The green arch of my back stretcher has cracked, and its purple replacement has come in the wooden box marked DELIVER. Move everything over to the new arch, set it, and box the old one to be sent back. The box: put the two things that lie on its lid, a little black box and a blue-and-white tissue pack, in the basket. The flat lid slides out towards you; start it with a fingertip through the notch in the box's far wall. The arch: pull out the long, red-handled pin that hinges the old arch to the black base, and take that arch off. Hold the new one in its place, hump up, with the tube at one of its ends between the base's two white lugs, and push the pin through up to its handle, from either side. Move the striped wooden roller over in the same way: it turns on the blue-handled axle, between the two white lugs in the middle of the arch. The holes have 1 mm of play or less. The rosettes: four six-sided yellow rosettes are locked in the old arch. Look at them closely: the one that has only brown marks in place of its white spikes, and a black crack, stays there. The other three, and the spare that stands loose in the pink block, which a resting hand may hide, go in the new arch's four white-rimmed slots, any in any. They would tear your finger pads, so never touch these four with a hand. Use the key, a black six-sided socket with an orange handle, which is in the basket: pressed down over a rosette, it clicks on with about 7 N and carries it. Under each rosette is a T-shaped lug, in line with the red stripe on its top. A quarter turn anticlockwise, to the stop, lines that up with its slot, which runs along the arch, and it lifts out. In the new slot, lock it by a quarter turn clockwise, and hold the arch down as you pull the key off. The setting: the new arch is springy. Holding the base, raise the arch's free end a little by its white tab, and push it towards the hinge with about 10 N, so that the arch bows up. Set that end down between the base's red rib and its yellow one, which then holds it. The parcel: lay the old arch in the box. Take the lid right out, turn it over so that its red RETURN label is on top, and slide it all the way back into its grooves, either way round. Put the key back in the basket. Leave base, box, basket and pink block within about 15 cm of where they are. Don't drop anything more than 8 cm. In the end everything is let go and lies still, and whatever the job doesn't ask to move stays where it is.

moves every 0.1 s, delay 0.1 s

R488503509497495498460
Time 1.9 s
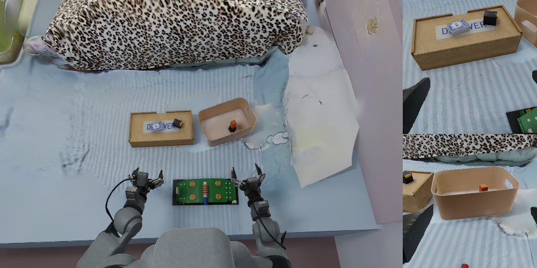C566 R541797345483527595598499518101e569775187 L439798342511558581599499487100e378763206

R477506519495490496460
R474503523496489496468
R474505522495490495487e525515542
R472506523494489495500e526514547
R474504523495489496500
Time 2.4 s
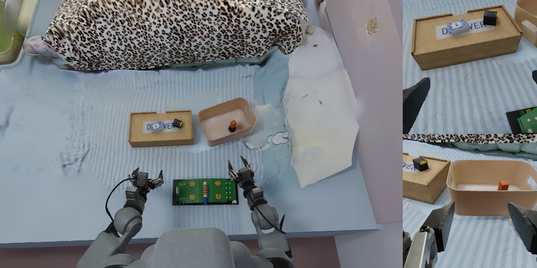C566 R529801355469539587593495536060e577781202 L439798342511558581599499487100e378763206

R474505523495489496500
R473507523495489495500
R475505523495489495500
R475506523495489495500e517501555
R474506524495489495500e517497559
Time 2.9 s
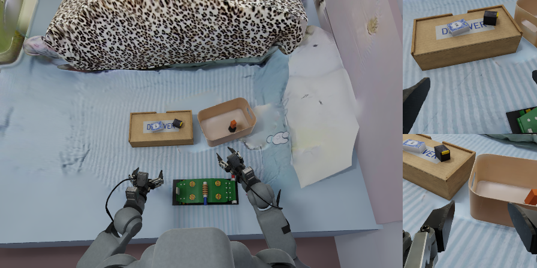C566 R516804366456550575584492554060e586784228 L439798342511558581599499487100e378763206

R475507522495489495500
R475507523495489495500
R474508524494489495500e539461577
R479508524495490493500e530459572
R479508524495490493500
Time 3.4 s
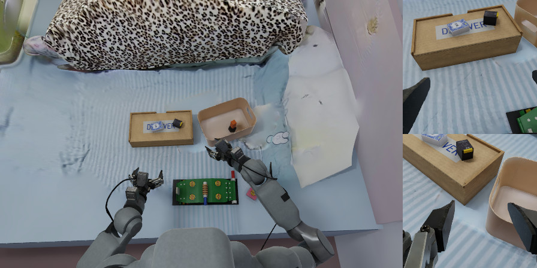C566 R503807376447561559571493570060e597774260 L439798342511558581599499487100e378763206

R476509524494489494500
R479508524495489494500
R479508525495490494500
R475508524494490494500
R478507524495490495500
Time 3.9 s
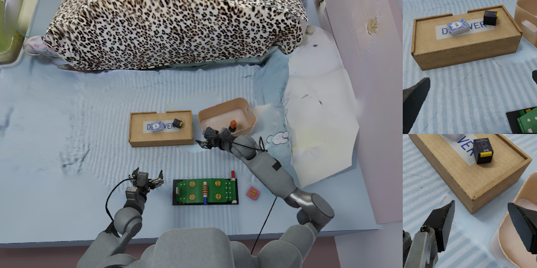C566 R489811387443571541555496584060e594760288 L439798342511558581599499487100e378763206

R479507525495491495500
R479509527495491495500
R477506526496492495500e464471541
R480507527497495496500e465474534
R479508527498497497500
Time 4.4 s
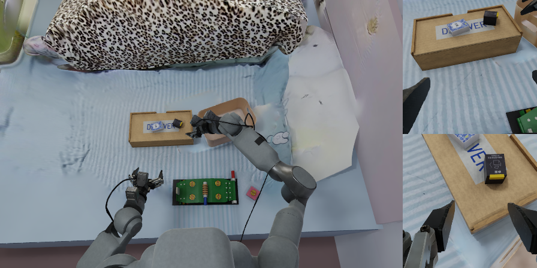C566 R476814398442577526540500592060e578749308 L439798342511558581599499487100e378763206

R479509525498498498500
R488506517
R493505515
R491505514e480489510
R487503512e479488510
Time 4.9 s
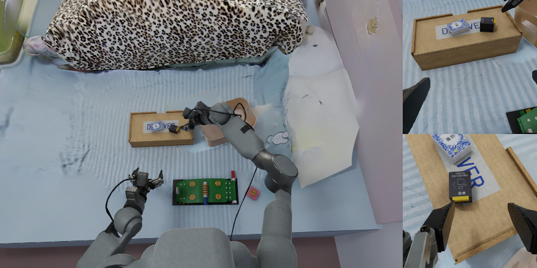C566 R469817406442578523538501592060e565745315 L439798342511558581599499487100e378763206

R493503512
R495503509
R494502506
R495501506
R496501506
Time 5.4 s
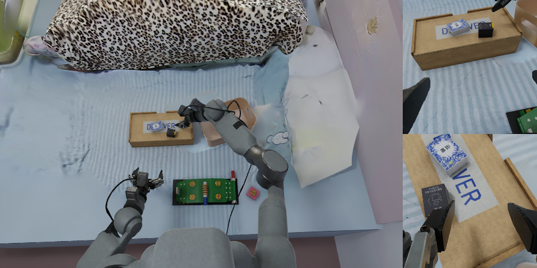C566 R464818410443579523538501592060e556741319 L439798342511558581599499487100e378763206

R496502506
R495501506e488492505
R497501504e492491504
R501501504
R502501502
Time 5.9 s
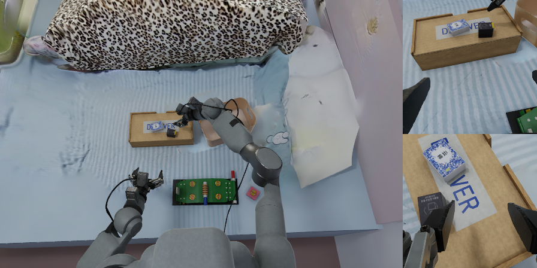C566 R462818412443579523538501592060e553739320 L439798342511558581599499487100e378763206

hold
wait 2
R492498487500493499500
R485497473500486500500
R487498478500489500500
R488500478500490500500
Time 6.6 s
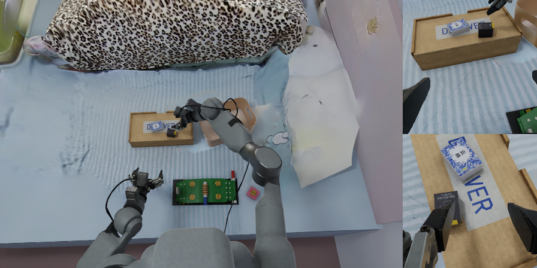C566 R459818405441579516527501596060e552738320 L439798342511558581599499487100e378763206

R485499472500486500500
R488499479500490500500
R494509491500496499500
R498518495500498500500
R499526496
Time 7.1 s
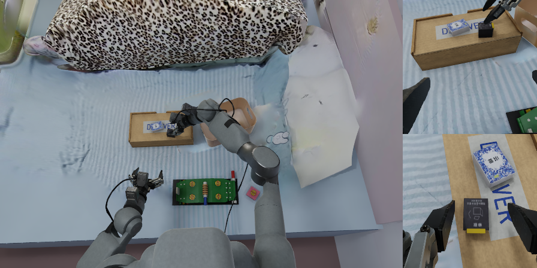C566 R454819398439579508514500599060e551738321 L439798342511558581599499487100e378763206

R502530498
R502519499499500499460
R503508498499500499460
R502501500500500500460
R501501500500500500469
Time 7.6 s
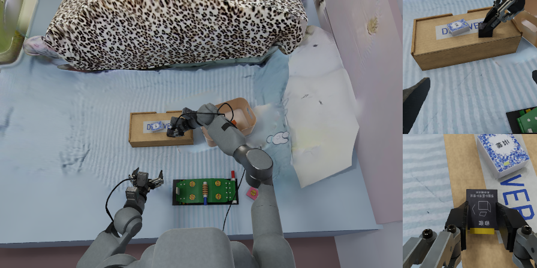C566 R454827398439579507513501599026e547741320 L439798342511558581599499487100e378763206

R501501500500500500474
R501501500500500500474
R501501500500500500474
R501487500
R501473499
R499461501
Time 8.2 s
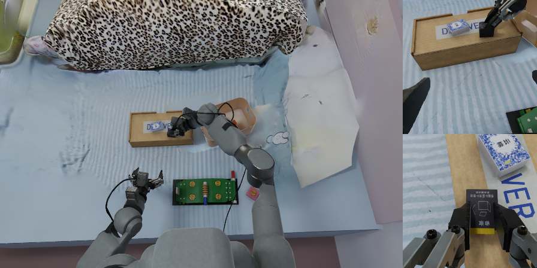C566 R455825397439579507514502599026e548740320 L439798342511558581599499487100e378763206

R496460500
R497476500
R498490500
hold
hold
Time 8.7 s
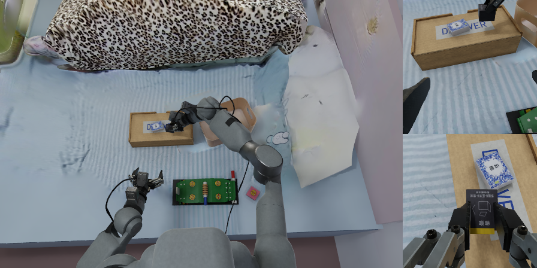C566 R454813398439579508513501599026e554736321 L439798342511558581599499487100e377763206

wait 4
R509500503500508500490
R518500506500516500490
R522501504500517500490 Le484486511
R517500501500516500490 Le478481515
R516499502500517501490
R518500502500517501490e524509489
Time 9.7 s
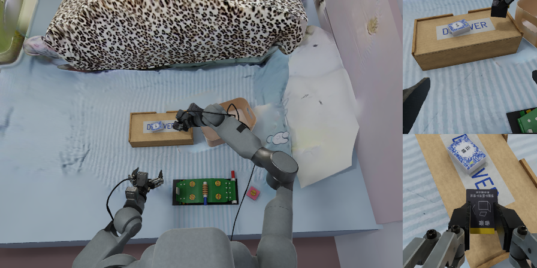C566 R464813402445579525541500591026e567740317 L439798342511558581599499487100e373758210

R519500502500517501490e523494494 Le488488510
R521501504500517499490 Le484484513
R522501505501517498490
R521500504501517499490
R521502503500517500490
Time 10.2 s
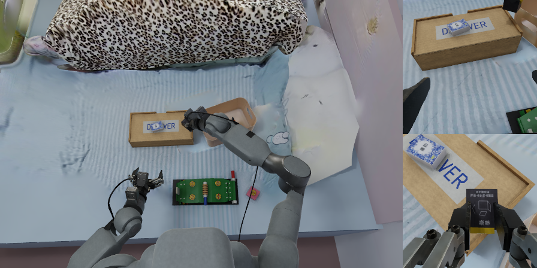C566 R476813405455579542570501572026e577741313 L439798342511558581599499487100e368754213

R521502504500517500490e508504495 Le491489509
R520501505500518500490e505503496 Le489487511
R521500505500517500490
R520501505500517500490
R522501506500518500490
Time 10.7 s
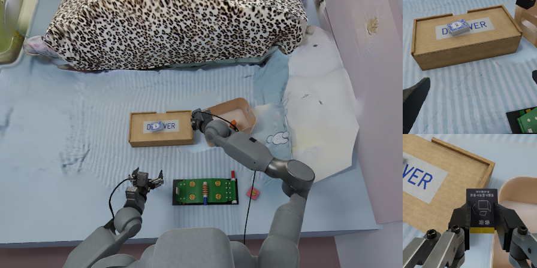C566 R487813407472579554589501545026e580743310 L439798342511558581599499487100e366751216

R519501505500518501490e498497502 Le495493506
R518500505500518501490e497493505 Le494492507
R522499507501518498490
R521499507500518499490
R519501505500518500490
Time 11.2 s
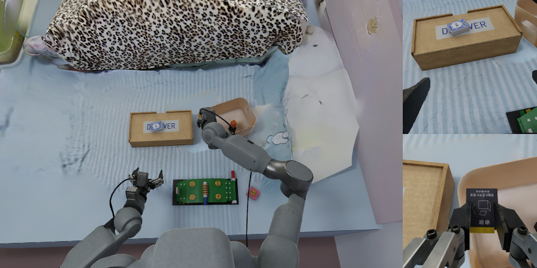C566 R499813411492579561599501513026e579745310 L439798342511558581599499487100e365750218

R523502507500519500490
R519503505499516500490 L499504514499497500485
R517502505500514500490 L498509529497493500485e517536526
R515501505500513500490 L498508533498493499489e517534533
R515503504500512500490 L499506535498493500500
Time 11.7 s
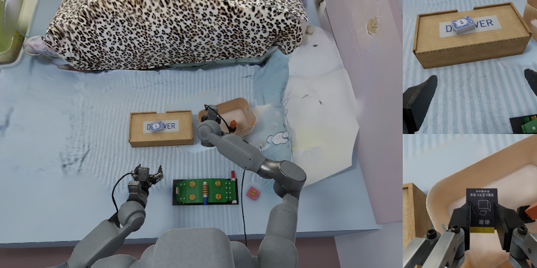C566 R509813413511579560598501482026e573748311 L438801350505560580600499494086e369759226

R516502505500513500490 L498510535497492500500
R516503504499513500490 L500508534498493499500e514518539
R513505503499511500490 L498509533497493500500e509509542
R514508504500511500490 L497508536497493501500
R513509503500510500490 L500508533498494500500
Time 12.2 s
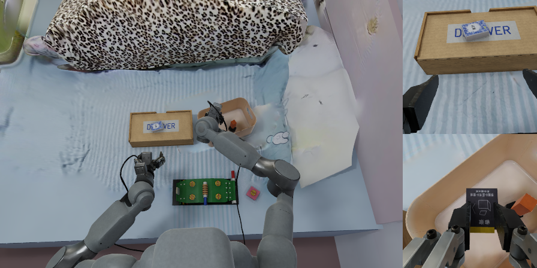C566 R516814416521579557593501463026e568749312 L437806365496565576600499507086e377769241

R509519501500507499490e491500502 L499510533498493500500e514506538
R506528501500505499490e491503501 L498511534497492500500e512501542
R505529500499503499490 L497508533497493500500
R504532500 L498508532497493500500
R503536500 L498510532497493500500e515498536
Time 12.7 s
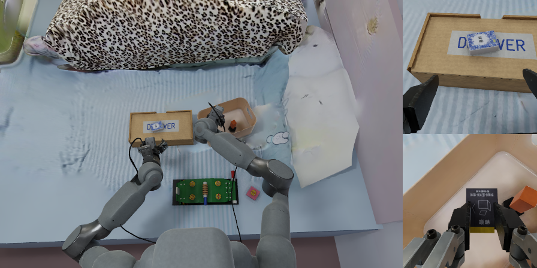C566 R519824417527579555589501455026e563751313 L437810381486568572598499519086e387774259

R502540497 L499511533497493500500e513493538
R502538497 L495510535498494501500
R503534498 L498512534498496500500
R503530498 L497512529498496500500
R503519499 L498507518499497500500e504490520
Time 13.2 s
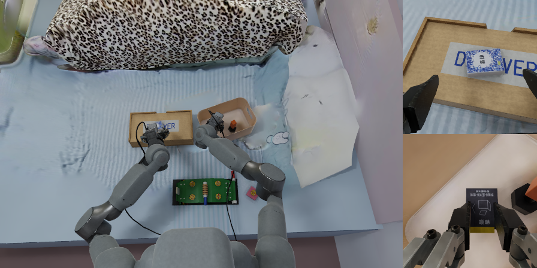C566 R519842417527580554589501454026e558756311 L436816398479572567595500530086e395772275

R502511499 L500506515e498488517
R501507500 L498506516
R500507499 L498507514
R500507499 L500506511
R500505499 L500504510e500492510
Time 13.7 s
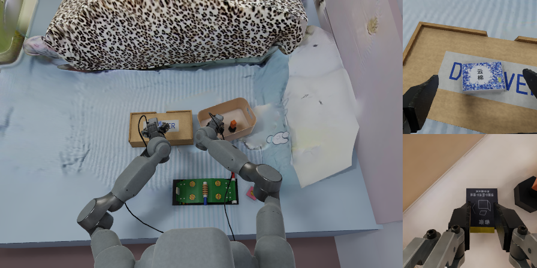C566 R519846417527580554589501454026e556758310 L435819405478572566595500531086e397769282

R500505499 L501504508e498491510
R500504499 L498502508
R500504499 L499504507
R500504499 L500504507
R500504499 L502503506
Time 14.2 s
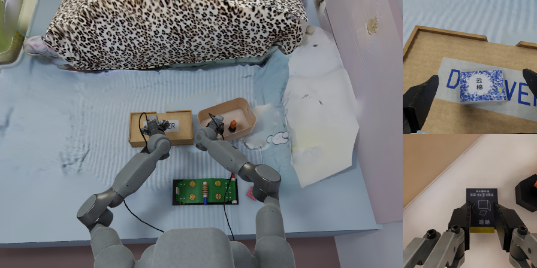C566 R520847416527580554589501454026e555758310 L435820409478572566595500531086e397767285

R499503499501500500520 L501501503e499495505
R499502500501500500520 Le498495504
R499502499500500499517
R500501499500500499506
hold
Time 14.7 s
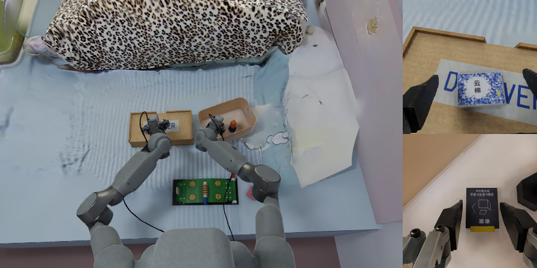C566 R519848416527579555589501454045e556758310 L435821409478572566595500531086e397766286

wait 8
R500485500 L500507500
R500470500 L500513500501501501500
R499460504 L500519498
R498472504 L500515497
R498473502 L500513498500501501500
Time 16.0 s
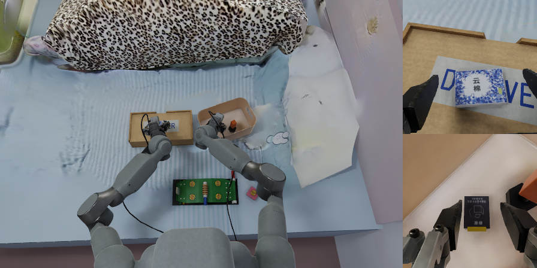C566 R519837416528579555589501454045e560755311 L436826409478571567595501530086e397767285

R501468500 L500514500501502501500
R500458504 L500519497
R498471504 L498514497500501500500
R500474498500499502500 L499506499500501500460
R504470491498498503500 L498502500500500501460
